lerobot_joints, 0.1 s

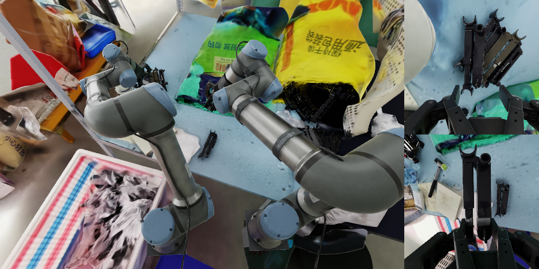R joints -64 -88 -108 -62 114 55, 467 -5 269, 0 45 -89, -45 -80 -40, 42. L joints -64 -126 -79 -57 68 -31, 770 329 112, 29 -29 -91, 76 -51 40, 67. Camera -120 48 1013, 51 -1 -86, -4 -100 -2
{"right_j1.pos": -63.6, "right_j2.pos": -87.5, "right_j3.pos": -107.9, "right_j4.pos": -61.6, "right_j5.pos": 113.9, "right_j6.pos": 55.0, "right_grip.pos": 48, "left_j1.pos": -63.8, "left_j2.pos": -126.4, "left_j3.pos": -78.6, "left_j4.pos": -56.7, "left_j5.pos": 67.6, "left_j6.pos": -31.1, "left_grip.pos": 76}

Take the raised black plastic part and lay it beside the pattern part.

{"right_j1.pos": -60.3, "right_j2.pos": -86.5, "right_j3.pos": -111.1, "right_j4.pos": -60.9, "right_j5.pos": 110.2, "right_j6.pos": 57.9, "right_grip.pos": 2, "left_j1.pos": -63.7, "left_j2.pos": -126.4, "left_j3.pos": -78.5, "left_j4.pos": -56.7, "left_j5.pos": 67.6, "left_j6.pos": -31.1, "left_grip.pos": 77}
